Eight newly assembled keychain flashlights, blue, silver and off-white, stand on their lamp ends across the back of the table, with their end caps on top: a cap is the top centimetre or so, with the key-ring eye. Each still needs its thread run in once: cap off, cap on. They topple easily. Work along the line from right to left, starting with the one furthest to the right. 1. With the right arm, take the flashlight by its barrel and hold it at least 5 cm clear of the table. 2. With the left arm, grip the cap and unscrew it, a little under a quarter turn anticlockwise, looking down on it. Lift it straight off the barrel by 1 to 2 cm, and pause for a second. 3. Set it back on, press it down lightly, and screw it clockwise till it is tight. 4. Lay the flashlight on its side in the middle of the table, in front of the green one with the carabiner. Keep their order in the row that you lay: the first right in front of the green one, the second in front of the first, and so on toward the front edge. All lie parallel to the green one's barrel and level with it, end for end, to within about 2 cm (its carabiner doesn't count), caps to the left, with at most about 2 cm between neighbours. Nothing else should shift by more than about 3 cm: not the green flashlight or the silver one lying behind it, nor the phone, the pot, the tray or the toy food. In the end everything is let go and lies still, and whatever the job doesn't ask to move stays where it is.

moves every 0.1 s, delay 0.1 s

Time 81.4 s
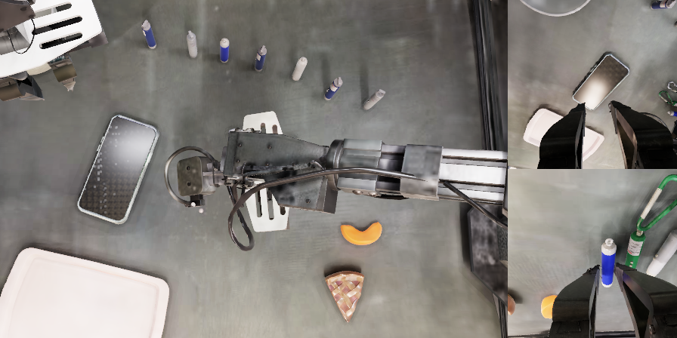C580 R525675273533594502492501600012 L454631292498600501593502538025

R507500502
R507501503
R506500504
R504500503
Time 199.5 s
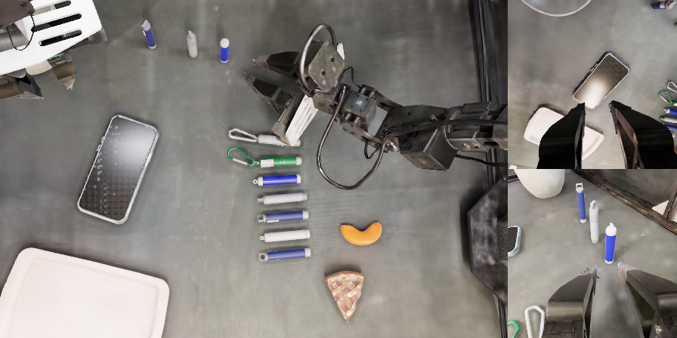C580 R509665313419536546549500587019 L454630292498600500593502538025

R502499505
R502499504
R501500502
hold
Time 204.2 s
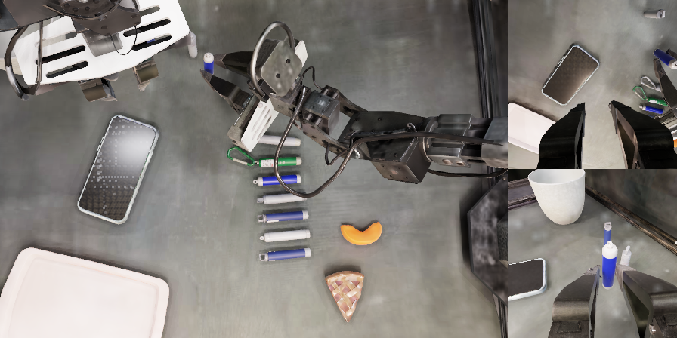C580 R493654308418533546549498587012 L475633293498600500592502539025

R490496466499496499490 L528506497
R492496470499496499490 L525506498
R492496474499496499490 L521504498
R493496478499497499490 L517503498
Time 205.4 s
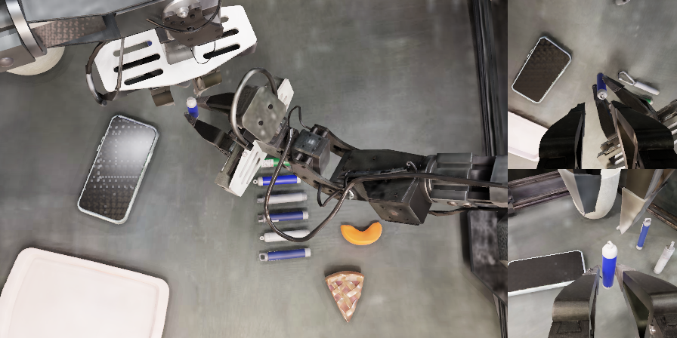C580 R489652293416536541544499590012 L489637293497600500592502539025

L506501497
L504499497
L504499497
L504499498
L504499497
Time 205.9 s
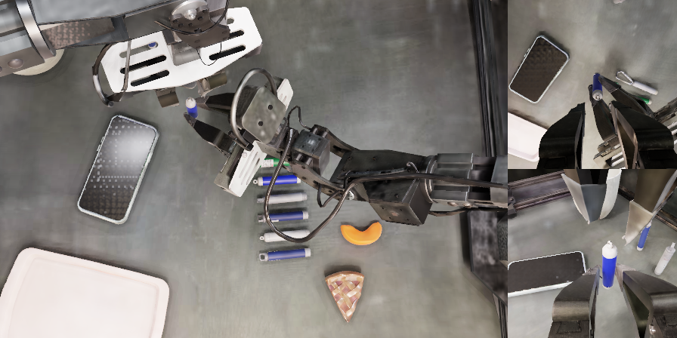C580 R489652293416536541543499590012 L491638293497600500592502539025

L503499497
L502500499
hold
hold
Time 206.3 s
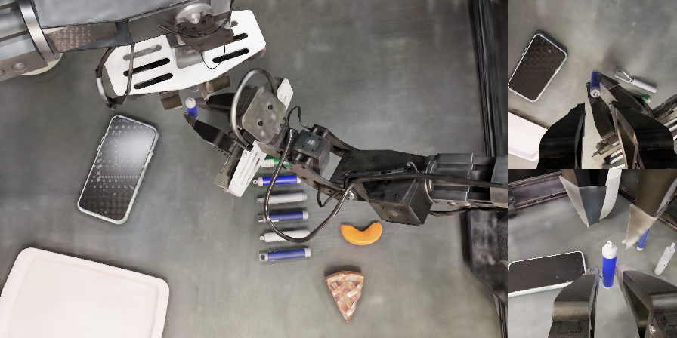C580 R489652293416536541543499590012 L491638292498600500592502538025

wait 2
L499505501500500498500
L498508502501500497500
L497510501501500497500
L495504500
L496502500
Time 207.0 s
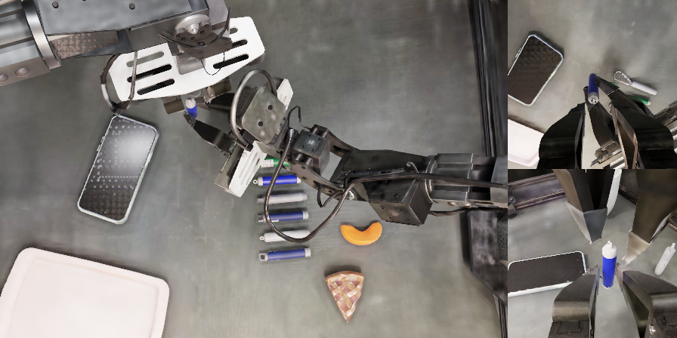C580 R489652293416536541543499590012 L492642292500600501592500538025

L496502501
L496504501
L496504501
L496501501
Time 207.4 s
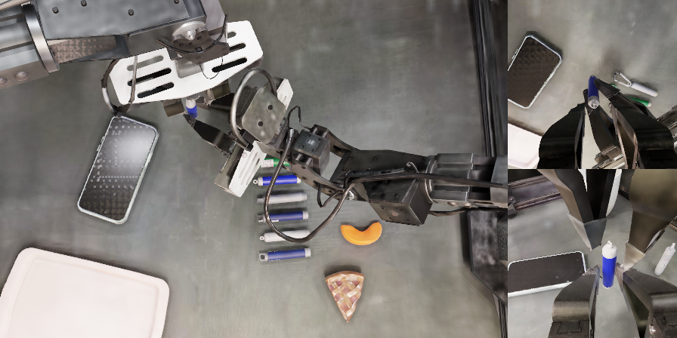C580 R489652293416536541543499590012 L492644292501600501592499538025

L496499501
L495499501
L495499501
L497497501
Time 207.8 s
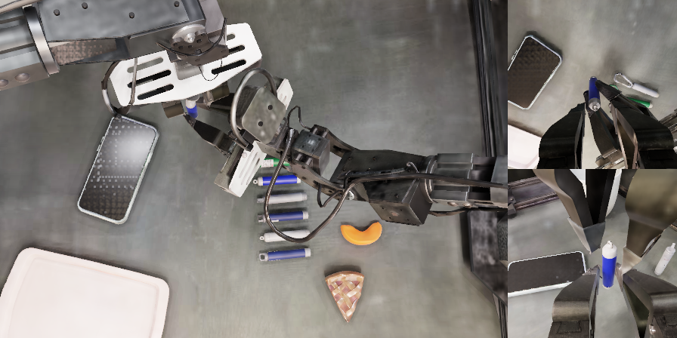C580 R489652293416536541543499590012 L492644292500600501592499538025

L498497501
L498498501
hold
hold
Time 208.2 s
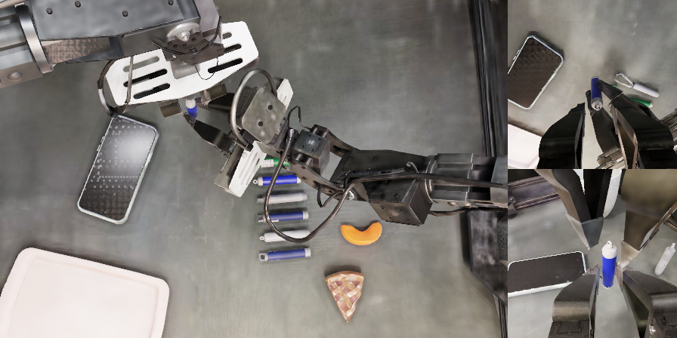C580 R489652293416536541543499590012 L491644292501600501592499538025

hold
hold
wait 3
L500500500500500499474
L500500500500500499474
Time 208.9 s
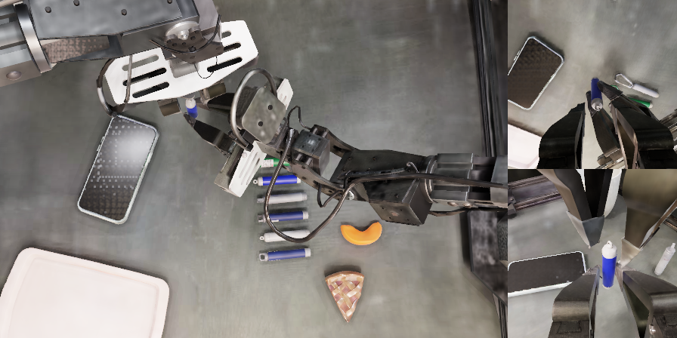C580 R489652293416535541543499590012 L491644293501600501592499538019

L500501500500500500486
L500501499500500500488
L500500500499480500488
L501501500498460500488
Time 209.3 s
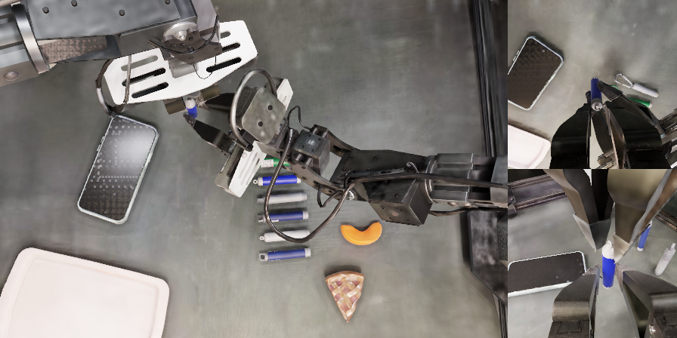C580 R489652293416535541543499590012 L491644293501600501591498541012

L500500500498445499490
L500501500498440499490
L500500499498438499490
L500500500498438499490
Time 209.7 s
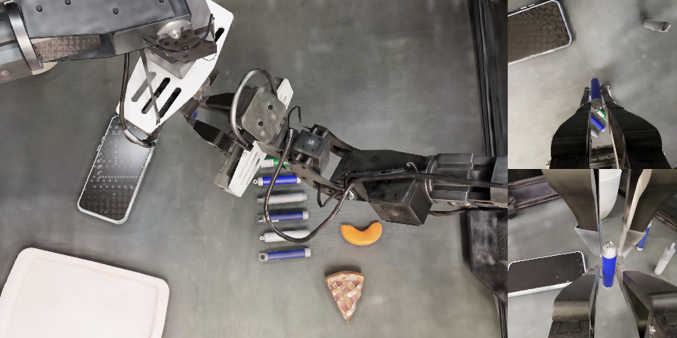C580 R489652293416536541543499590012 L491644293501600501544498590012

L500501500498448500490
L500501499498458500490
L500498499499477500490
R499499498 L500497498500491500490
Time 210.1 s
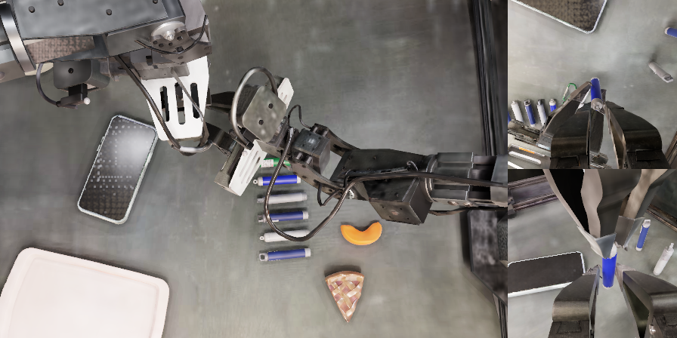C580 R489652294416536541544499590012 L491643293501600501484499599012

R499501498 L500491498
R499500498 L500486498
L500487499
L502492499
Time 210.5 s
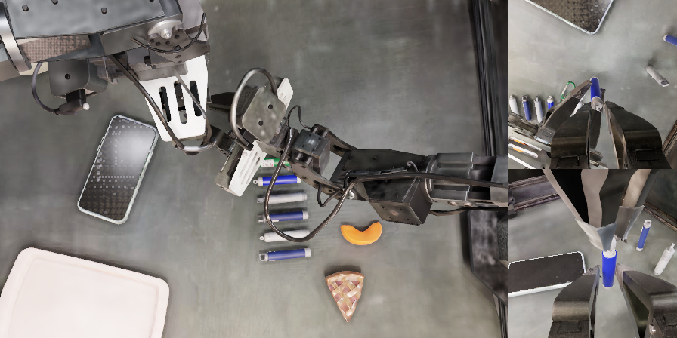C580 R489652293416535541543499590012 L490641293501600501479499598012

L503495499
L503497499
L503497499
L503497499
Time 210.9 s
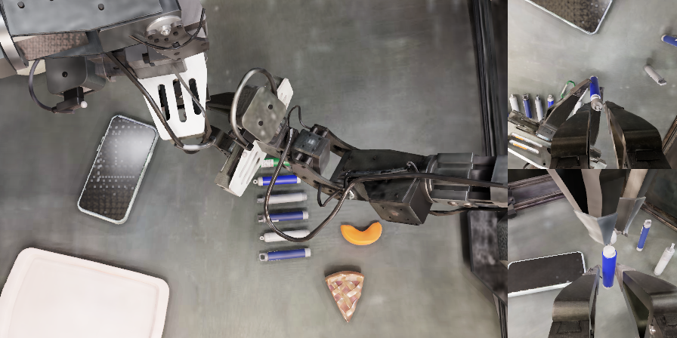C580 R489652293416535541543499590012 L490640293501600501479499598012

L502498498
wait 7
L500505499
L499508498
L499509498
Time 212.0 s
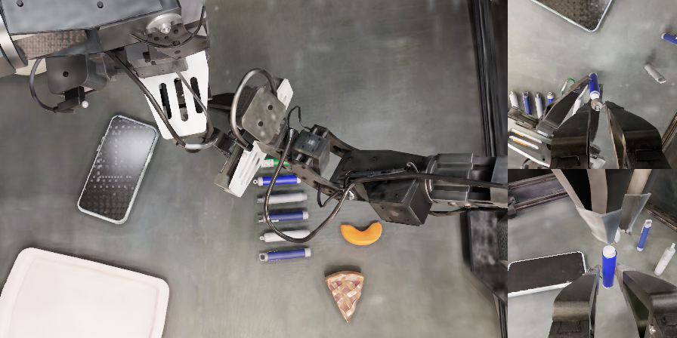C580 R489652293416535541543499590012 L491640293502600502478499598012

L498510497
L497510497
L498510497
L498510498
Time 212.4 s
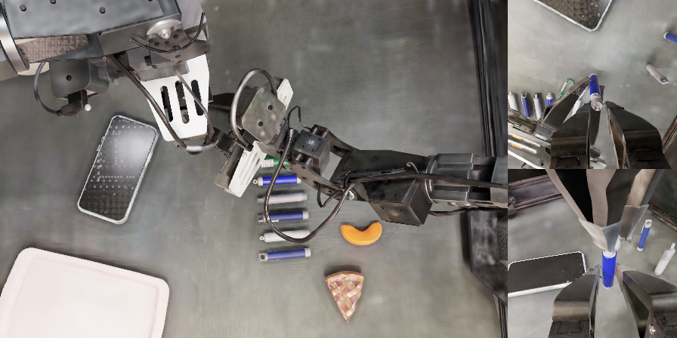C580 R489652293416535541543499590012 L491641293502600502478499598012

L499510498
L499511498
L498510499
L498510499
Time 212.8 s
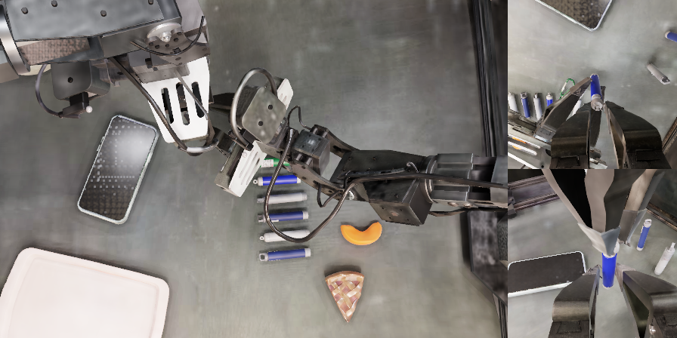C580 R489652293416536541544499590012 L492642293503600502478499598012

L497510499
L498510498
L497510499
L497510499
L498508499
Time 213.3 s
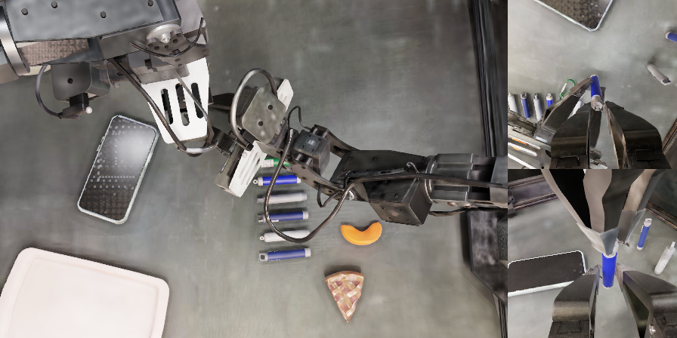C580 R489652293416536541544499590012 L491643293503600502478499598012

L499507499
L499506499
L499505499
L499504499
